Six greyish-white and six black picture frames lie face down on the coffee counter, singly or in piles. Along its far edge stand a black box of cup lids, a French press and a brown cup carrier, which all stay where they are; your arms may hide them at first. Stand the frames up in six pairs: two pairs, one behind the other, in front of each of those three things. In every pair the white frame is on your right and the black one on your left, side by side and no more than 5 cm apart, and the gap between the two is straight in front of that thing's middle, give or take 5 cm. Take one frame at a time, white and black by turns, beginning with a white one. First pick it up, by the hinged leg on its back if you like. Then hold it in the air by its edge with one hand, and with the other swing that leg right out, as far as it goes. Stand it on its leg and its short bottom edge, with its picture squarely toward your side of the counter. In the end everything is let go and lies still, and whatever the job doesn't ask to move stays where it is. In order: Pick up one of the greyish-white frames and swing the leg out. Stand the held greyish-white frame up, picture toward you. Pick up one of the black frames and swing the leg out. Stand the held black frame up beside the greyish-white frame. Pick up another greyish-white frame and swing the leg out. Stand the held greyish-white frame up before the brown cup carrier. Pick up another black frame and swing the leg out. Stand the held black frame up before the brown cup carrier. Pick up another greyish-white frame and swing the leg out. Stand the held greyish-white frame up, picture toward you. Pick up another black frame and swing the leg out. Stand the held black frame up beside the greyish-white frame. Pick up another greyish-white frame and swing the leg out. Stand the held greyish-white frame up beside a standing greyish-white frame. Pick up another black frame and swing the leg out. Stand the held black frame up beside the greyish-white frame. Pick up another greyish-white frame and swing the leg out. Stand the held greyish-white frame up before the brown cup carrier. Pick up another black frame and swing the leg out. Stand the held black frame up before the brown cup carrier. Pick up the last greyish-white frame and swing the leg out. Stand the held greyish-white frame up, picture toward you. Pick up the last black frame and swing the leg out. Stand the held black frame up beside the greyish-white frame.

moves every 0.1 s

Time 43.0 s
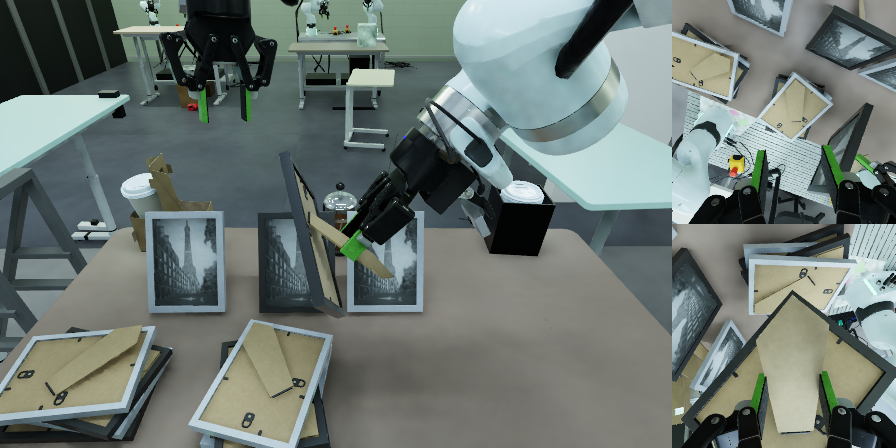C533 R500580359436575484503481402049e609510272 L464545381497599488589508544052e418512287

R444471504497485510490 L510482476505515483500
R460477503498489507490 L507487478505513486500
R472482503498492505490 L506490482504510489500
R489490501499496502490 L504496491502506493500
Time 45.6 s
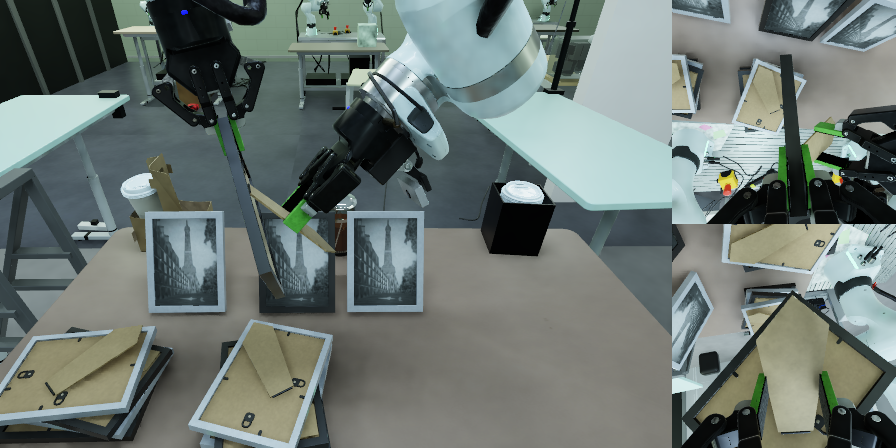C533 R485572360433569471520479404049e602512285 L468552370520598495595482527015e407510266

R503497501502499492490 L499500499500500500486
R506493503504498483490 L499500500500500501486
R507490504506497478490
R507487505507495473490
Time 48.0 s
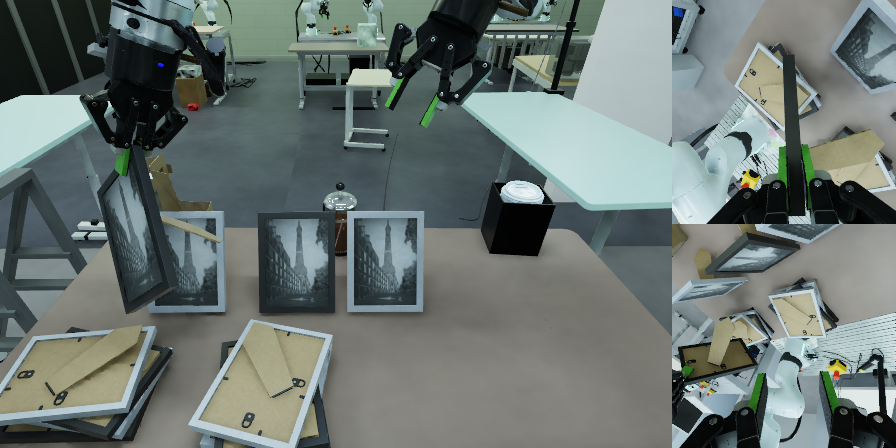C533 R528547388453585478582534455051e605515298 L424564378464590478558541571015e414511281

R559504517516472521500 L444519506502483527490
R560505514517473520500 L449525512503485527490
R560507512518474520500 L452529520504486526490
R558510510519475521500 L459536532505489523490
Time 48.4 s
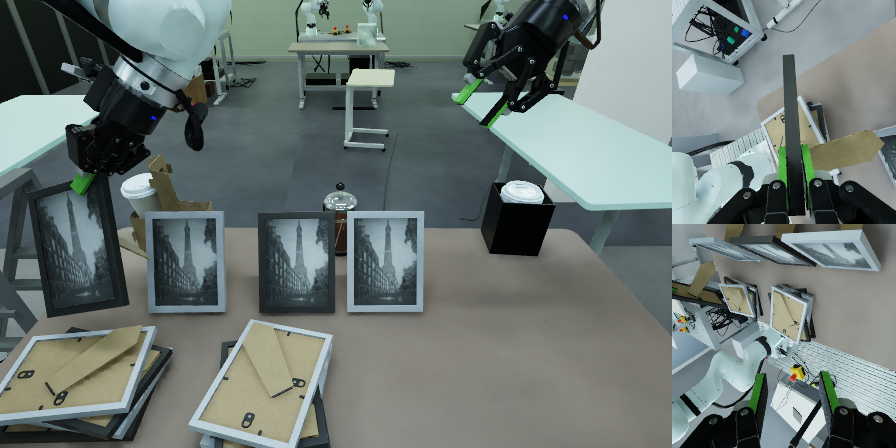C533 R553549395438575477577564500051e612513296 L403574384438573471522552582015e416513290

R556511508521475521500 L465538538505491520490
R552513505524475522500 L473540545504493515490
R546514504525477522500 L478540549503494512490
R525511501515486514500 L490523531502497506490
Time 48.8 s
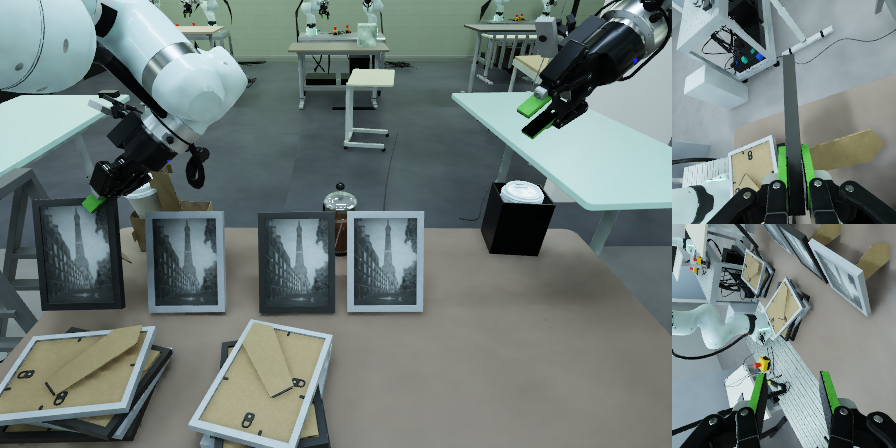C533 R573554398425562476548576545051e617514296 L392592401427560468503550586015e420521310

R519513500516487514500 L494519524501498504490
R517513498525482518500 L495521526501499504490
R521516497521486518500 L492529528500499504490
R515513497515491513500 L495530521500499503490
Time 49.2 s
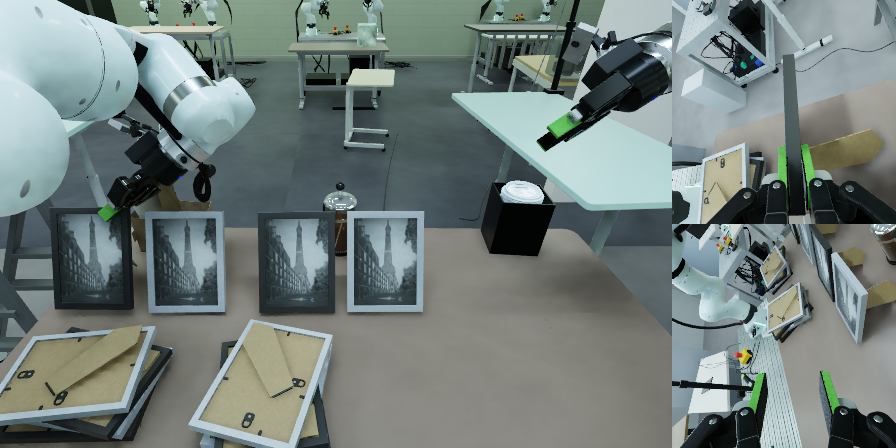C533 R581559397417550476519566572051e620514297 L390603411425557467499550587015e422529321

R499504499508495505500 L499508507
R497501500503498501500 L500497501
hold
L499503499
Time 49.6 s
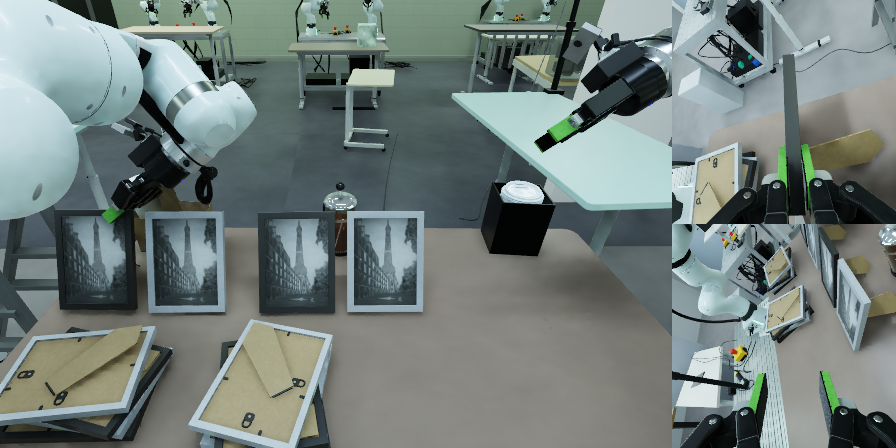C533 R581559397416549476515563576051e620514297 L390604412425557468499549587015e423530322

hold
hold
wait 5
L500501499499499500490
L500502500
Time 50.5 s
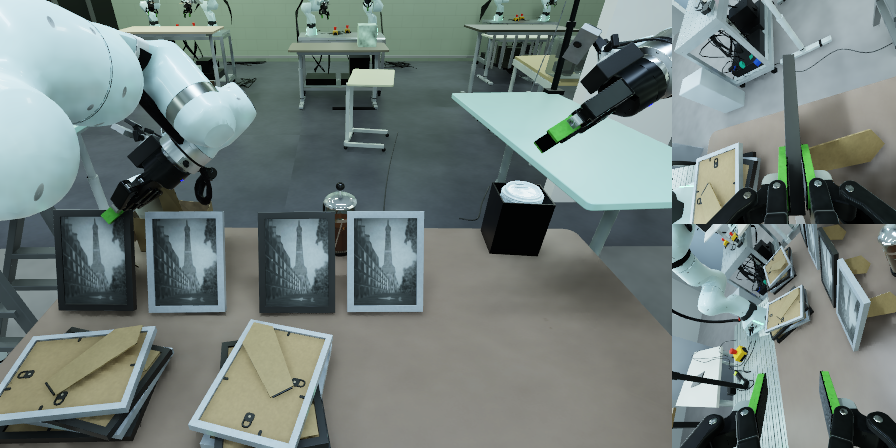C533 R581560397416549476515563576051e620514298 L390604412425557467499549587015e423530323

L500504501498498500490
L500504502498498500490
L500502501498498500528
L500501501499499500528
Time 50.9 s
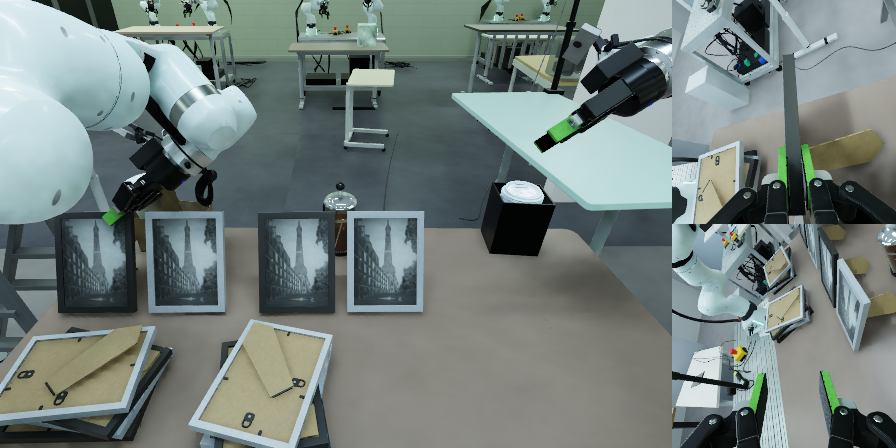C533 R581560397416549476515563576051e620514298 L390605412425556464497551586020e423532325

L501501500500499500528
L501502501500500499518
L507497504500500499507
L513492507
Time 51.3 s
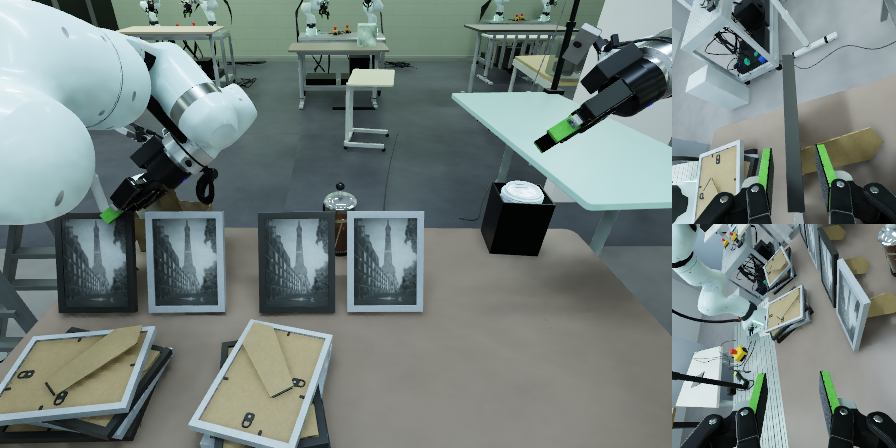C533 R581560397416549476515563576051e620514298 L391604413426556464497551586042e424533325

L520483505502498499500
L523478503505497498500
L516477487512493494500
L508480472518489491500
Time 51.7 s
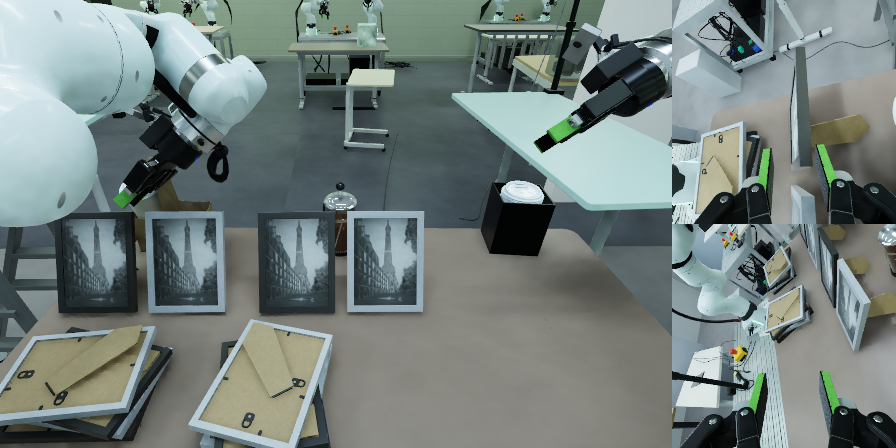C533 R581560397416549476515563576051e620514298 L399595412431564466492541591042e424530320

L500492453523485487530
L497502446525483486530
L500518441524481485528
L504524442523480485517
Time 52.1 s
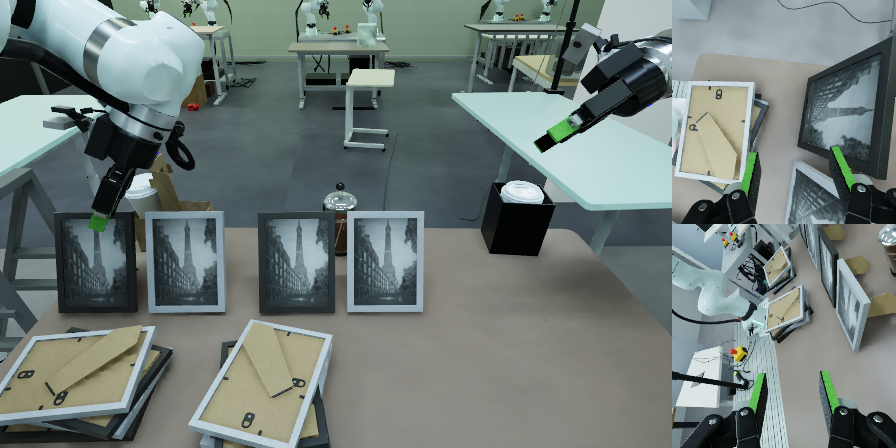C533 R581560397416549476515563576051e620514298 L399595390454586476472511595069e413513290

L507530443520479485507
L507532444518479484500
L506534445516479483500
L505534446516478483500
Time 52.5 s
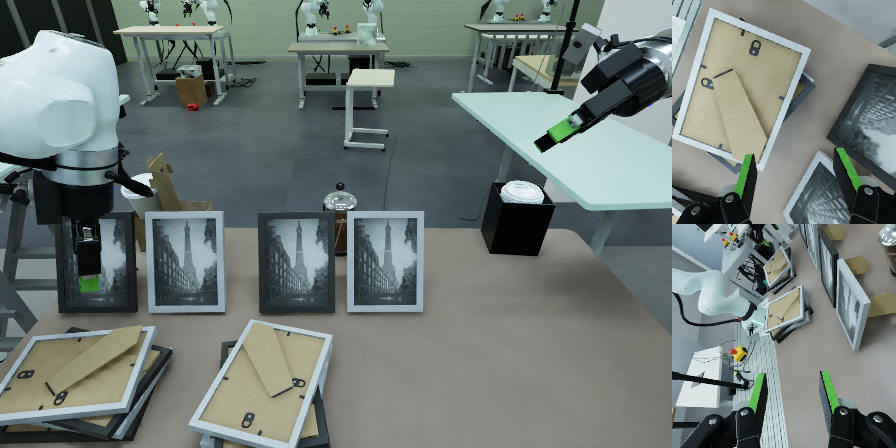C533 R581560397416549476515563576051e620514298 L402608368481598489443498582072e405511260

L503529452513480485500
L503524460510483486500
L501515476505489491500
L501509487503494495500
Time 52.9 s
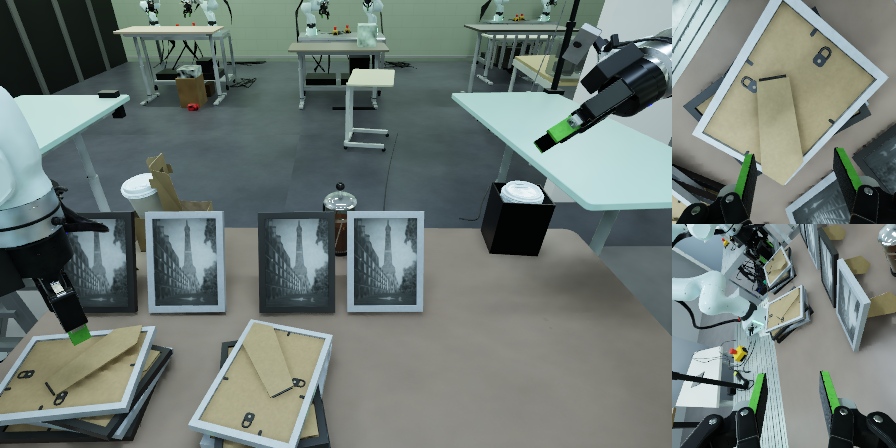C533 R581560397416549476515563576051e620514298 L403616353499600499427500569072e401517238

L501503497
hold
hold
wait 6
L501505499
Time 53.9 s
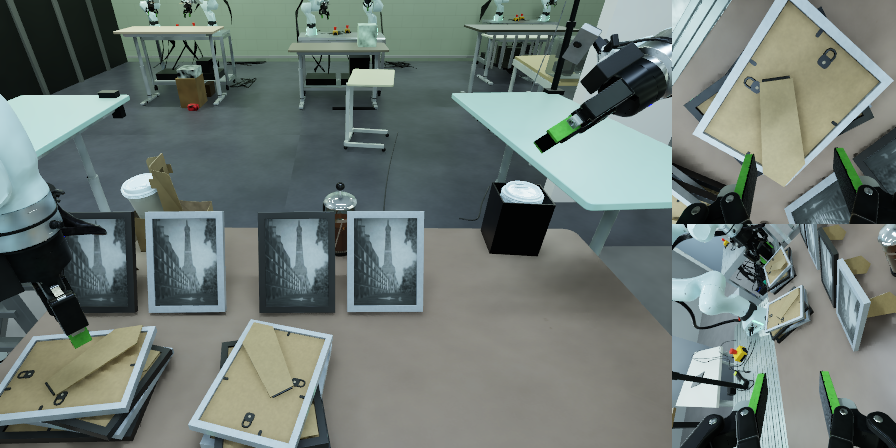C533 R581560397416549476515563576051e620514298 L403617353500600500426500567072e401517237

L502511498
L504523496
L506532496501500499500
L506534497
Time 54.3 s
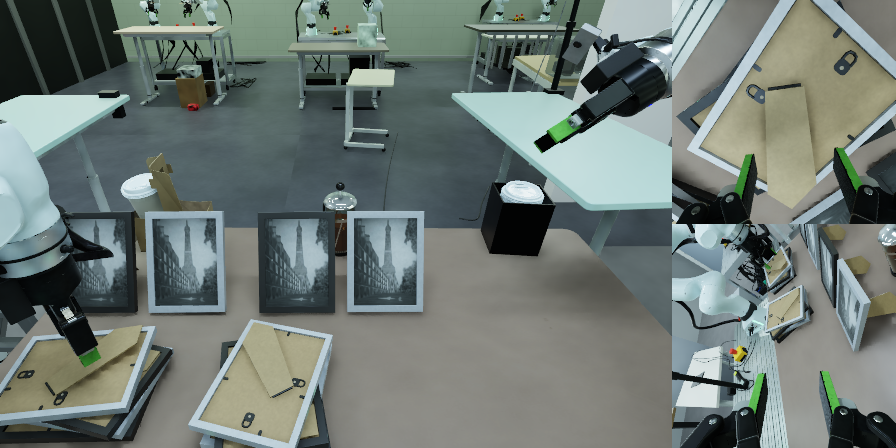C533 R581560397416549476515563576051e620514298 L405626351501600500426500567072e402517239

L504530498
L501517500
L501509501
L500502501
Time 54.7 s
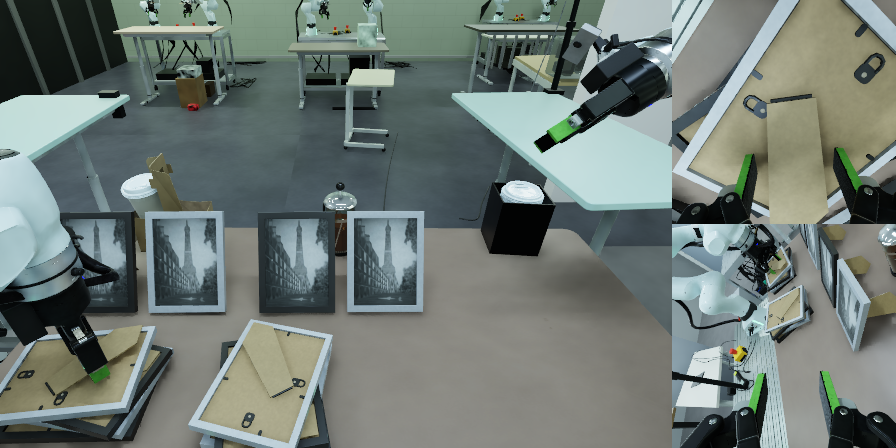C533 R581560397416549476515563576051e620514298 L406633350501600501426500567072e403515242

hold
L500501501500500500460
L500501501500500500460
L500501501500500500460
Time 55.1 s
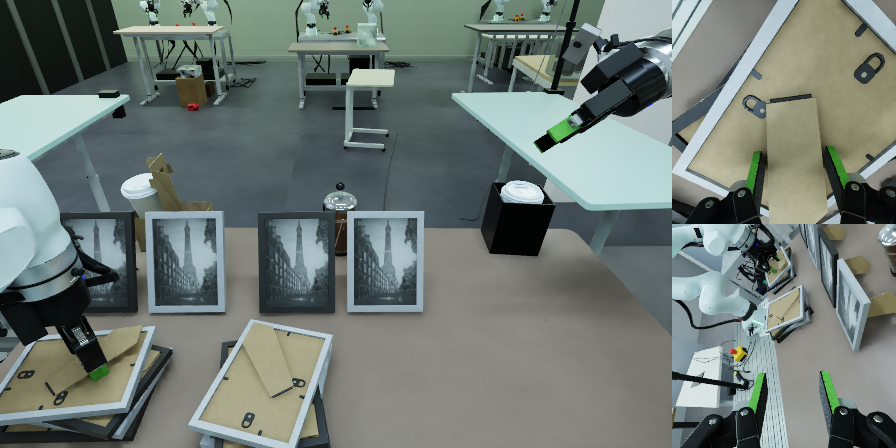C533 R581560397416549476515563576051e620514298 L406633351501600501426500567054e403515242

L500500500500500500460
L501500499499500500460
L501498499498500501460
L503487502495500504460
